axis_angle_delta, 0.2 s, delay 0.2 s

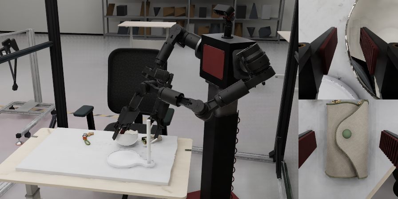R 390 -14 33, 34 6 -94, 15 -99 0, 81. L 601 -12 61, 31 -35 -88, -92 -34 -19, 31. Camera 1018 1681 920, -32 -88 -34, -94 34 0

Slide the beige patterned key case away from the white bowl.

right position: 0.0 0.0 -1.1; rotation: 0.36 0.66 -0.66 0.3; gripper: 7.6
left position: 0.0 0.0 0.0; rotation: 0.08 -0.75 -0.66 0.1; gripper: 3.2
